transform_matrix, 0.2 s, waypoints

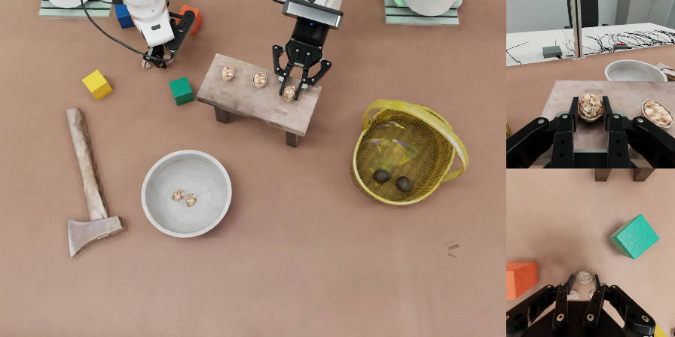R 221 -220 17, 0 0 -100, 94 -35 0, 50. L 426 111 209, 91 -30 -28, -31 -95 0, 32. Camera 873 49 1033, -31 -2 -95, -3 100 -1
right matrix: 0.351 0.936 0.002 0.221 0.936 -0.351 0.003 -0.220 0.004 0.001 -1.000 0.017; gripper: 0.050
left matrix: 0.270 -0.312 0.911 0.426 -0.087 -0.950 -0.300 0.111 0.959 0.001 -0.283 0.209; gripper: 0.032

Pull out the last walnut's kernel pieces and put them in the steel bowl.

right matrix: 0.349 0.937 0.002 0.222 0.937 -0.349 0.003 -0.221 0.003 0.001 -1.000 0.031; gripper: 0.049
left matrix: 0.278 -0.317 0.907 0.424 -0.087 -0.949 -0.305 0.111 0.957 0.006 -0.291 0.206; gripper: 0.000
